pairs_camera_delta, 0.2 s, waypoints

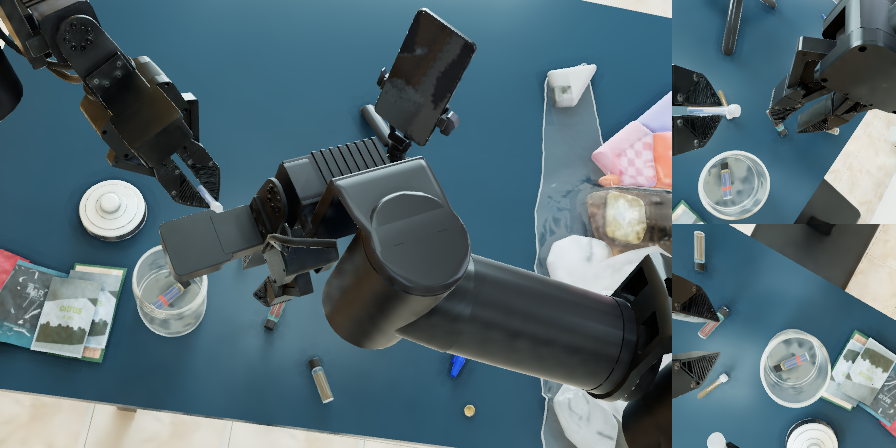R -82 57 781, -31 35 89, -36 -90 23, 28. L -143 -35 766, 32 54 78, -77 63 -12, 7. Camera 868, 16 -40 -90

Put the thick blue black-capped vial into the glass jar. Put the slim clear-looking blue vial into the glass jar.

R: position x=+57 y=+21 z=+34 rotation rx=-5.3 ry=+5.1 rz=+15.6 grip=+1 | L: position x=-18 y=+31 z=-7 rotation rx=+6.0 ry=-4.4 rz=+11.3 grip=-7
